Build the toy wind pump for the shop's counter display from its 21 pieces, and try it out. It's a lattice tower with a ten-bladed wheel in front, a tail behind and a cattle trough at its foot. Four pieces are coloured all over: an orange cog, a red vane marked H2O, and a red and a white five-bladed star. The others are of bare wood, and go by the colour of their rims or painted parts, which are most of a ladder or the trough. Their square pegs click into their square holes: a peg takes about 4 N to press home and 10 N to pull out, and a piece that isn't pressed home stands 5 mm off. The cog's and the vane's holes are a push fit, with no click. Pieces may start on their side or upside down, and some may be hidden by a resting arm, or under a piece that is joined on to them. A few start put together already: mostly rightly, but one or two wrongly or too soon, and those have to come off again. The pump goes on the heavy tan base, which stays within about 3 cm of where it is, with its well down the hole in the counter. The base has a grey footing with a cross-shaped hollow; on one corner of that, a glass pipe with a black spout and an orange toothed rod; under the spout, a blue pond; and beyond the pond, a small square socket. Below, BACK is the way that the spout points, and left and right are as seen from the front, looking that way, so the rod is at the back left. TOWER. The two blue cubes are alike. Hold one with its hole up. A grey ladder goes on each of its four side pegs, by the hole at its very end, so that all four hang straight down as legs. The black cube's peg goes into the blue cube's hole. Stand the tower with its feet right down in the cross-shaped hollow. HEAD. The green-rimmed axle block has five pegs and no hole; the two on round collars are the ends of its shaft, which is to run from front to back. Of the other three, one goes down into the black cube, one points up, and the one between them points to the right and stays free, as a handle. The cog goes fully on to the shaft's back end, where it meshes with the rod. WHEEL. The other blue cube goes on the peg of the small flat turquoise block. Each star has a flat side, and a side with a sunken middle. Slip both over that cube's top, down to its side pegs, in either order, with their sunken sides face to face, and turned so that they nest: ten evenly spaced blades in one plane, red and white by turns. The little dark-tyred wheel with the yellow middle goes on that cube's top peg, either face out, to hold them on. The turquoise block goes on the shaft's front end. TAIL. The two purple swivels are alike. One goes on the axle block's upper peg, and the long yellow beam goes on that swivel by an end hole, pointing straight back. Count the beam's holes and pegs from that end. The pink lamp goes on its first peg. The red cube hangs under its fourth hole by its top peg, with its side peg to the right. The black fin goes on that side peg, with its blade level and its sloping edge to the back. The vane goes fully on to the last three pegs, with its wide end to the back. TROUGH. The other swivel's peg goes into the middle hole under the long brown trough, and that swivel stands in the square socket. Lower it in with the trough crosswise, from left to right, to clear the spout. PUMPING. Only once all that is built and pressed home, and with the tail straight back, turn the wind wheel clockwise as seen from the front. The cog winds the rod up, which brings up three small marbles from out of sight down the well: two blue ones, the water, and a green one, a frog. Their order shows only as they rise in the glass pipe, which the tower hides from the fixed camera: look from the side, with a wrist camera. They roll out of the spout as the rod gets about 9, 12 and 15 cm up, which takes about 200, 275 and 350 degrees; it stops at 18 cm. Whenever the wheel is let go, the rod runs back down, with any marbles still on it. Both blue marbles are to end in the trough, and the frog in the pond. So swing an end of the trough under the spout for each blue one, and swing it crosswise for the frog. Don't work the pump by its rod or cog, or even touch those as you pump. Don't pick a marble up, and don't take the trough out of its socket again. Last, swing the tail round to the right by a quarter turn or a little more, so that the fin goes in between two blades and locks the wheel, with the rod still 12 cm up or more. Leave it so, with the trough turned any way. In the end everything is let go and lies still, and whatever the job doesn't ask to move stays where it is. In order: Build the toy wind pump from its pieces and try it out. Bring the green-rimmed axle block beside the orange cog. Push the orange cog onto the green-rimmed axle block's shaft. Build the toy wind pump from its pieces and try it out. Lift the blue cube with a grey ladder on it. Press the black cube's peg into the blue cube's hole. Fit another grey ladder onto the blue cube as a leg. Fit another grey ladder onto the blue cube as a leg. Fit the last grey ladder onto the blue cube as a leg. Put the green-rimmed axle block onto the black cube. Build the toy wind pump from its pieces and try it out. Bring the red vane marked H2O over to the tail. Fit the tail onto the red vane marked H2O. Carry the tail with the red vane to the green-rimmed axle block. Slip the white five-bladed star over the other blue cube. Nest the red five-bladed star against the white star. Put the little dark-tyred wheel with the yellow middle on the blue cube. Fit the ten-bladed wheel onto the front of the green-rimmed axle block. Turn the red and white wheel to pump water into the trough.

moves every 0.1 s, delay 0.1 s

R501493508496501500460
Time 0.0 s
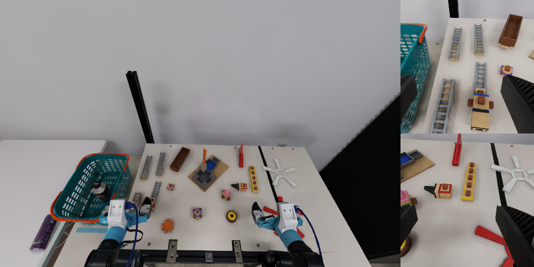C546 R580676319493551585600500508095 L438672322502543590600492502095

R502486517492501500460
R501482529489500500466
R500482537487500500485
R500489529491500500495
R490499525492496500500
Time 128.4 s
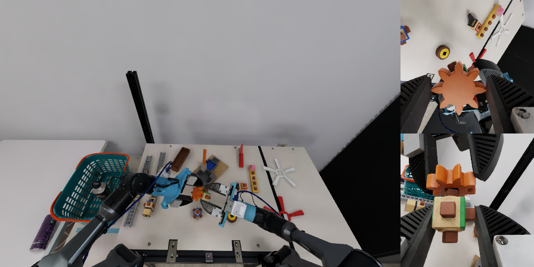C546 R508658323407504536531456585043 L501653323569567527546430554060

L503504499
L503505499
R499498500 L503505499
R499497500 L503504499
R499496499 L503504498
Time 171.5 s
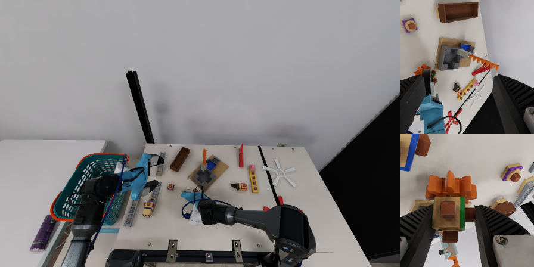C546 R497698340487576564404474512043 L463644339539565566519425563076

R499493501507497487490 L503499500
R500494500507497485490 L503499500
R499492500506497488490 L503499500
R499492499506497488490 L504499499
R499492499506497488490 L503499499
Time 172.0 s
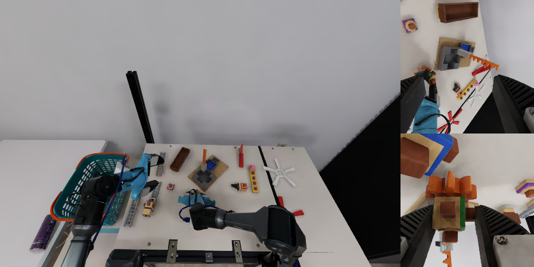C546 R499700339500574567400494507043 L463644339539565566519425563076

R498492499505497491490 L503499500
R497491500504498495490 L503499500
R496490502503499499490 L504499499
R494489502 L504499499
R494489502 L503499500
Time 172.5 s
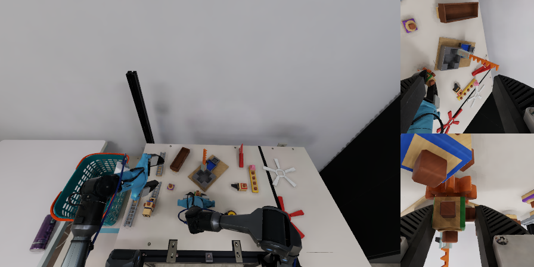C546 R500701338506572569400504505043 L463644339539565566519425563076

R494490502 L503499500
R494490502 L503499500
R494490502 L503499500
R494490502 L503499500
R494490502 L504499499
R494490502 L504499499
R495491501 L503499500
R497493501 L503499500
R498495501 L503499500
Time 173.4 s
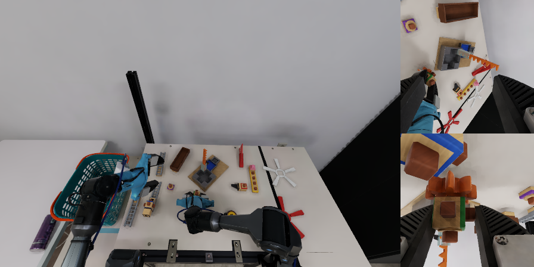C546 R499700338505572570400503504043 L463644339539565566519425563076

R498496501 L503499499
R498496501 L503499500
R499496501 L504499500
R499496502 L504499499
R499496502 L503499500
R499496501 L503499500
R499496501 L503499500
R499496502 L503499500
R499496502 L503499500
R499496501 L503499499
R499496501 L504499499
R499496502 L504499499
R499496502 L503499499
R499502502 L503499500
R499507502 L503499500
R499509501 L503499499
R499511500 L503499500
R499512500 L504499499
R499512500 L504499499
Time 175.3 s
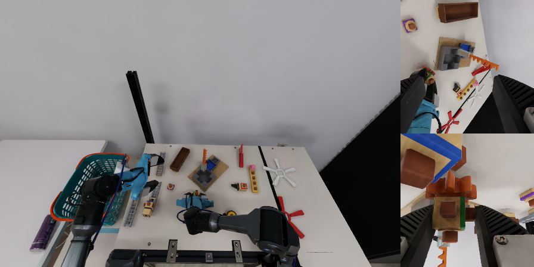C546 R499702339506571571400503505043 L463644339539565566519425563076

R499511500 L503499500
R499510500 L503499500
R499510500 L503499500
R500507500 L504499499
R500505499 L504499499
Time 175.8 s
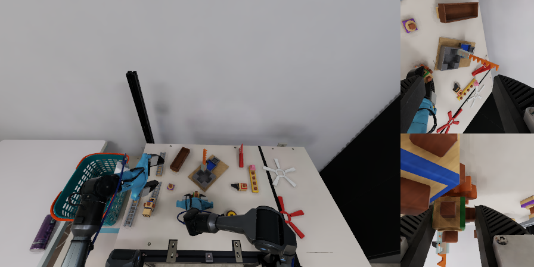C546 R499705339506571571400503504043 L463644339539565566519425563076

R500503499 L503499500
R500503500 L503499500
R500503500 L503499500
R500503499 L503499499
R500503499 L503499500
R500503499 L504499500
R500503500 L504499499
R500503499 L503499499
R500502500 L503499500
L503499500
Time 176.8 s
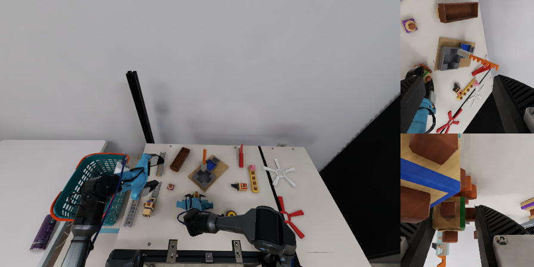C546 R499706339505571571400503504043 L463644339539565566519425563076

L503499499
L503499500
L504499499
L504499499
L503499500
L503499500
L503499500
L503499499
L503499499
L503499499
L504499499
L504499499
L504499499
L503499500
L503499500
R501503499 L503499500
R501506497499501499490 L503499499
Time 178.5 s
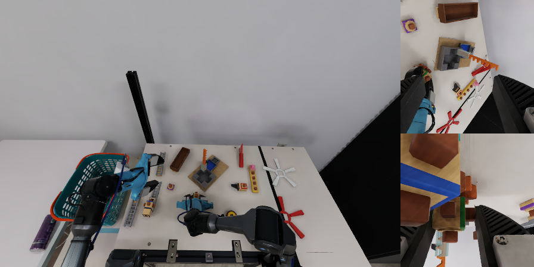C546 R498706339505571571400503504043 L463644339539565566519425563076

R502509496 L503499499
R503511496498501499490 L503499499
R503514495497501498490 L503499499
R504516493496501498490 L503499499
R505518493496501498490 L502499500
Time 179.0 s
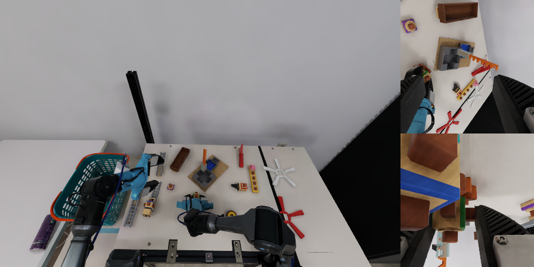C546 R499706339505571571400502504043 L463644339539565566519425563076

R505520492495501497490 L502499500
R506523490495501497490
R507525489494501497490
R507524490494502497490
R508524490494502497490
R508523490495501497490
R508524490495501496490
R506517493496501497490
R504510496498501498490
R503506498499500498490
R501502500500500499490
R500501500
R500500500500500499490
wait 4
R500500500500500500517
R500500500500500500517
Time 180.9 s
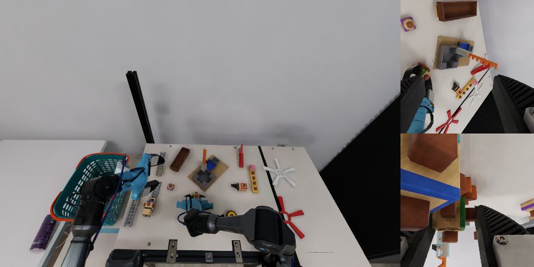C546 R499706339505571571400502504044 L464644339540564566519424563076

R500500500500500500514
hold
hold
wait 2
R500494494 L499505508501503505493
R500488488 L497510516502506509493
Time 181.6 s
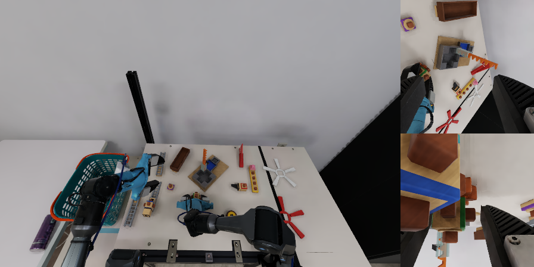C546 R498706339505570571400503504058 L464644339540564566520424562073

R500481482 L495516525503510515495
R501475479 L493521532504512519500
R501478484 L494523534505514521500
R501484489 L494523534505515521500
R501490495 L495522533505516520500
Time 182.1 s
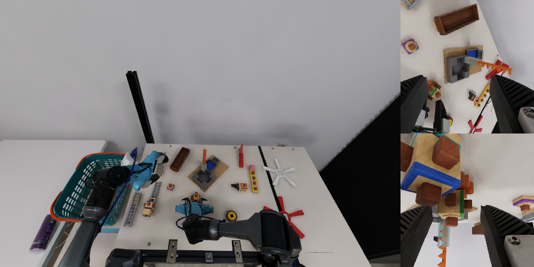C546 R498701332505570571400504503058 L464652350536569562547429552069

R501493498 L496522532505516520500
R500494499 L497523531505516520500
R500494499 L497524530505516520500
R500494499 L498525529504517520500
R500494499 L499525528504517520500
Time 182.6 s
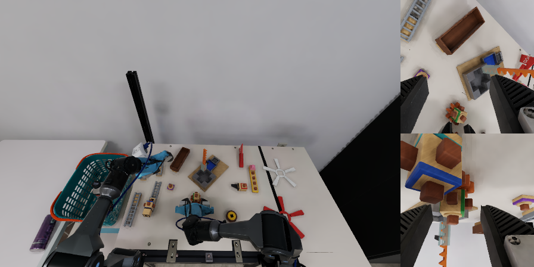C546 R498701332505570571400504504058 L465663361532574559574442533069

R500494499 L499526527504518519500
R500495499 L500526526504518519500
R500496499 L501526526504519518500
L502527525504519518500
L502527523504519518500
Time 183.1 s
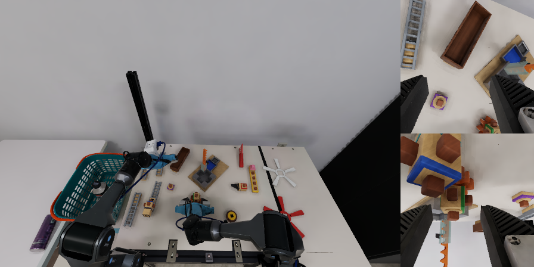C546 R498699332505570571400503504058 L468675370529579554592461508069

L502528522504519517500
L503527521503518516500
L503524519503517515500
L502519515503513512500
L501515513503511510500
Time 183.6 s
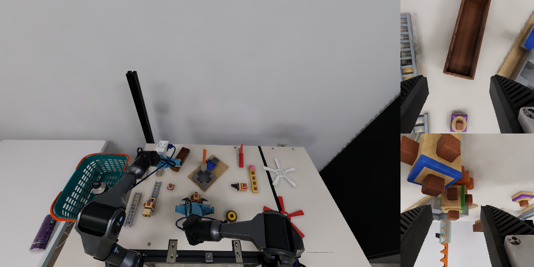C546 R498699332505570571400503504058 L470687376526583550596480483069

L501512511502509508500
L501511509501508507500
L501509508501507506500
L501508508501506505500
L500507507501505505500
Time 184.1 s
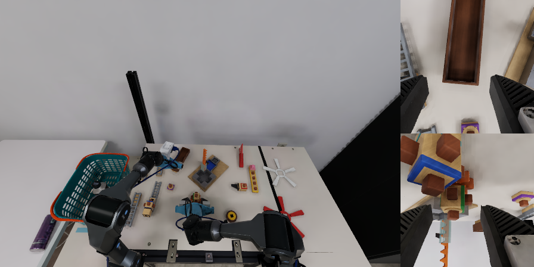C546 R498699332505570571400503504058 L471691378525584548595488472069

L500507507501505505500
L501507507501505505500
L500505507501504504500
L500503506501502502500
L499500505
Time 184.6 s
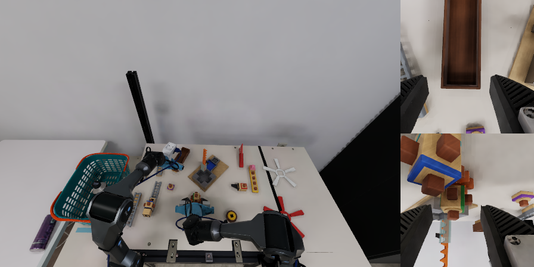C546 R498699332505570571400503504058 L472694379524585548594492466069

L499499504
L499500503
L499500503
L499500503
L499500503
L499500503
L499500503
L499500503
L499500503
L499500502
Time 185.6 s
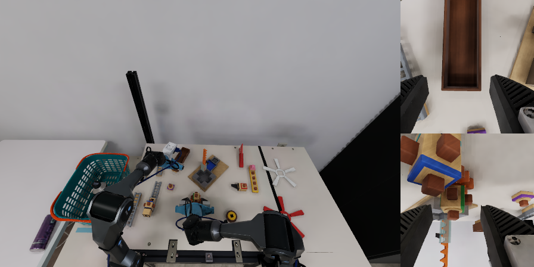C546 R498699332505570571400503504058 L472694379524584548594493466069

hold
hold
hold
L502507503
L505513506501501500500
L505512506
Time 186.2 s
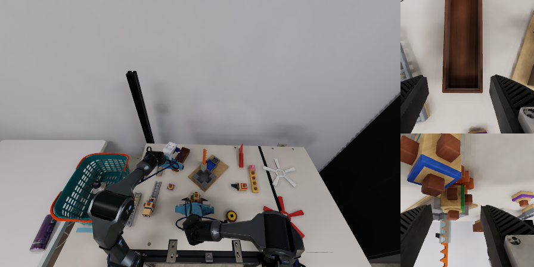C546 R498699332505570571400503504058 L472696381524584548594494466069

L504512505
L504513504
L505514503
L505512502
L504510502
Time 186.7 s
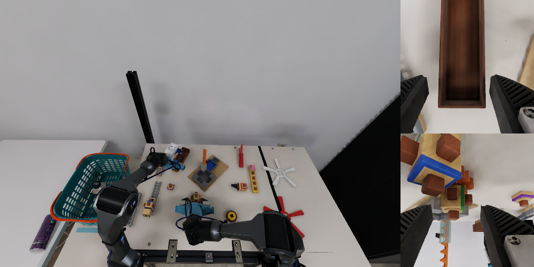C546 R498699332505570571400503504058 L474700383524584549593494465069

L504509502
L504509502
L504507502
L503505502
L503503501
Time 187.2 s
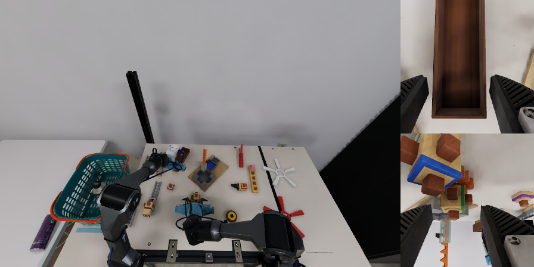C546 R498699332505570571400503504058 L474704384523584548593494465069

L502501501
L502500500
L502499500
hold
hold
L502500500
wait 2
L501500500500500499460
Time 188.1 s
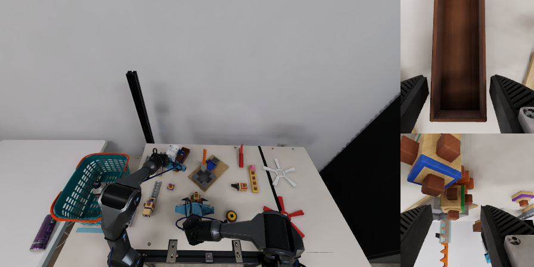C546 R498699332505570571400503504058 L474704384524584549593494465069

L501500500500500499460
L501500500500500500460
L500500500500500500460
L500500500500500500460
L500500500500500500460
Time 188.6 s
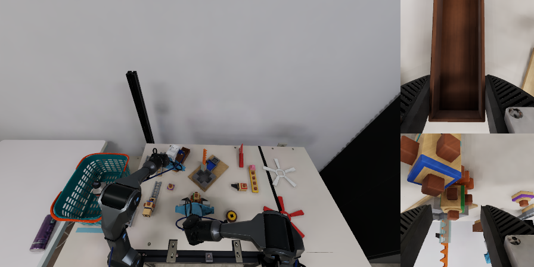C546 R498699332505570571400503504058 L475704384524584548593494464052

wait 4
R504489506500504504500 L500491500
R509478512500507509500 L500482499
R516466519501512514500 L501472497500502500490
R522460525501515517500 L501463494500503501490
R529462527501518518500 L503459483502510503490
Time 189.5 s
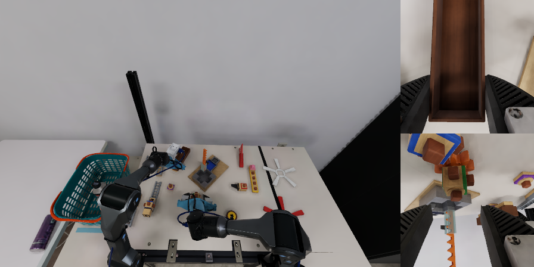C546 R502689336502570571401490513058 L475699384525585547593493464052

R533465526501518518500 L504460474503515505490
R536474523501518516500 L504467465504520506490
R539483521500518514500 L503475459502521506490
R532492515500514511500 L502485464501517505490
R534499509499514509500 L502489464500515504490
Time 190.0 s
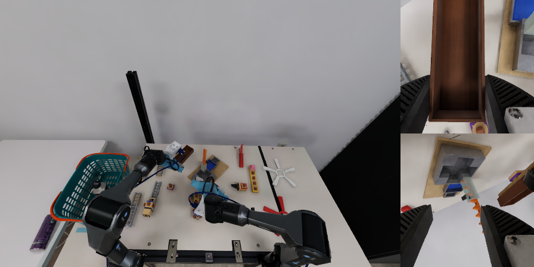C546 R516676346505569573412468536058 L476686373530584545581502442052

R537503505498514509500 L501491463501515504490
R538505504498514508500 L501491463501516504490
R540507499497514509510 L502493462500517504490
R541508494497514509510 L502495461500517504490
R539508492496513509505 L502496462500516504490
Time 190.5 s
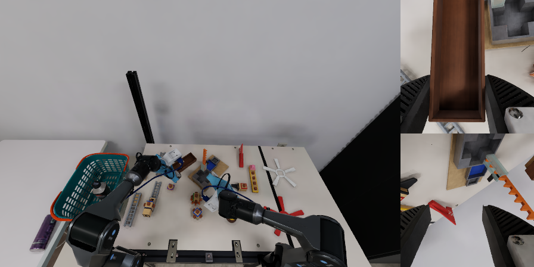C546 R532676346511571570425460552067 L476683360534585540567508426052

R529507492495515511500 L504498459501519504490
R520507493495516514500 L506499455501521505490
R509506494494517516500 L508501453501524505490
R504506495493518517500 L509502453500525505490
R499505496493518518500 L509503457500524504490
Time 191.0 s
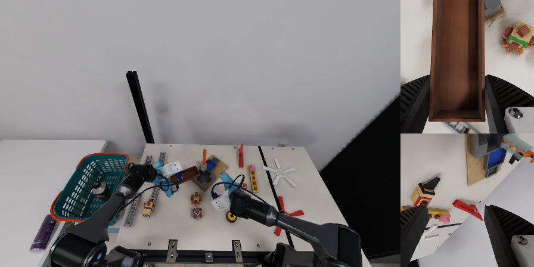C546 R540677343512577562446453569067 L477683343539587532542514410052

R496503497494518519500 L509503460501522503490
R495502497494518519500 L507503470500516502490
R494502497493518519500 L505502479499510501490
R493501497493518519500 L503501487499505500490
R492501497493518519500 L502501490
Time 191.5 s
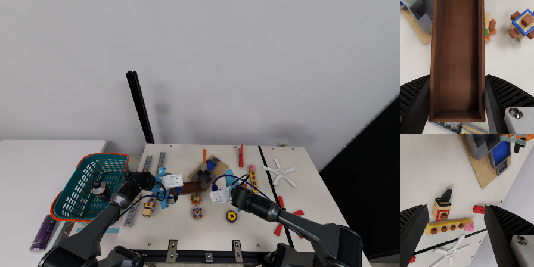C546 R540678341507585553477450584067 L478683334542588525521517404052

R490500497493518519500 L501501491
R489500498493518520500 L501501492
R488499498493518520500 L501500493
R487499498493517520500 L501500493
R486498499493517520500 L501500493
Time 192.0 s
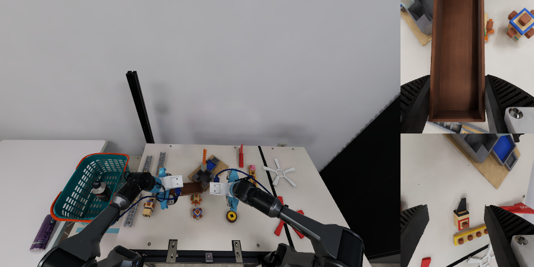C546 R538678339498590543511457590067 L478683334542588525521517404052

R486497499493517520500 L501500493
R485496500493518520500 L501500493
R485495500492518520500 L501501493
R484495501492518519500 L500501495
R484494501492518519500 L500501497
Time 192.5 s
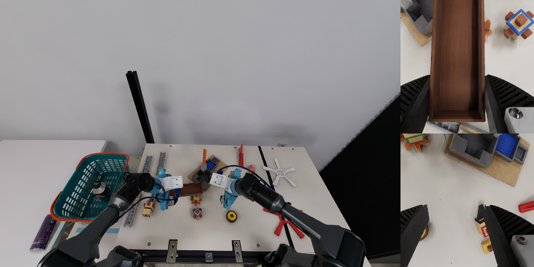C546 R534678338485593535541474587067 L478683332542587524521516403052

R488496503495513513500
R489497503495512512500
R489497504495512513500
R489497504495512512500
R488497504495513513500
